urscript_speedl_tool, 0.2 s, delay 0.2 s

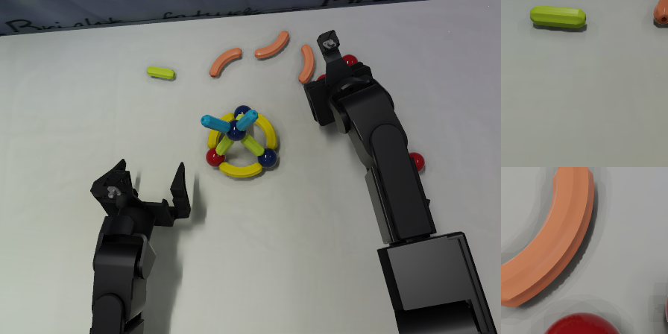R 48 727 326, -24 76 60, 93 0 37, 55. L -250 687 173, 7 38 92, 100 1 -8, 99. Camera 752, -12 96 24, 99 12 0

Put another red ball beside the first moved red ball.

speedl(in_tool([-0.002, 0.008, 0.000, 0.00, 0.00, 0.00]), a=5) # right
rq_move(111) # right
speedl(in_tool([0.000, 0.000, 0.000, 0.00, 0.00, 0.00]), a=5) # left
rq_move(2) # left
